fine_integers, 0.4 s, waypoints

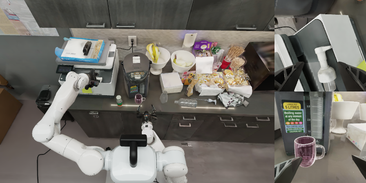R 458 -75 89, 99 3 -17, 4 -100 6, 85. L 565 297 293, 64 -18 -75, -65 39 -65, 57. Camera -174 -25 1209, 57 2 -82, 2 -100 -1
45828,-7514,8862,23805,1138,20120,8537,56477,29737,29314,-13379,21814,-7105,5726

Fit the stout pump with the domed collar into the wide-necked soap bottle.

49992,-20593,4890,21990,-4282,18430,8602,58403,32316,30363,-18007,20287,-2909,5786
